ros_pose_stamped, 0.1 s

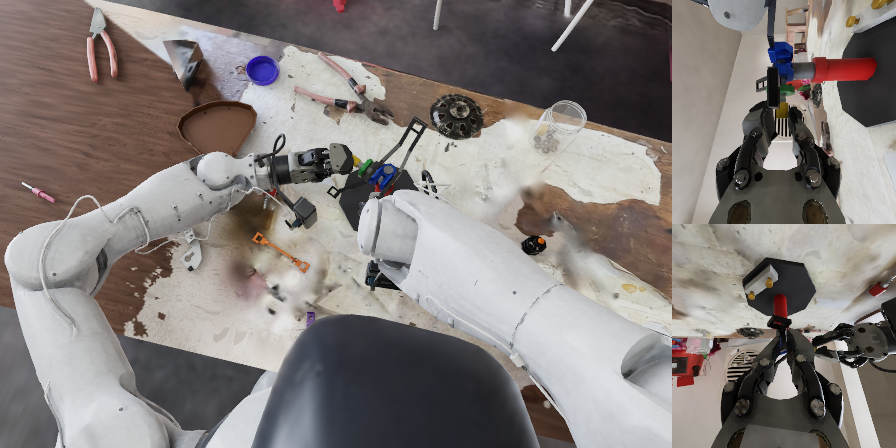R 440 2 163, 44 9 -89, -9 99 5, 8. L 527 86 150, 34 -94 2, 2 -1 -100, 16. Camera 159 27 868, 31 7 -95, 22 -98 0
right_pose: {position: {x: 0.4402, y: 0.0024, z: 0.1630}, orientation: {x: -0.038, y: 0.972, z: 0.037, w: 0.228}}
right_gripper: {position: 0.0078}
left_pose: {position: {x: 0.5275, y: 0.0863, z: 0.1500}, orientation: {x: -0.114, y: 0.691, z: -0.702, w: 0.129}}
left_gripper: {position: 0.0156}

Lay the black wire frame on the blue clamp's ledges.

right_pose: {position: {x: 0.4402, y: 0.0027, z: 0.1632}, orientation: {x: -0.039, y: 0.972, z: 0.036, w: 0.229}}
right_gripper: {position: 0.0000}
left_pose: {position: {x: 0.5245, y: 0.0808, z: 0.1508}, orientation: {x: -0.113, y: 0.691, z: -0.703, w: 0.128}}
left_gripper: {position: 0.0000}
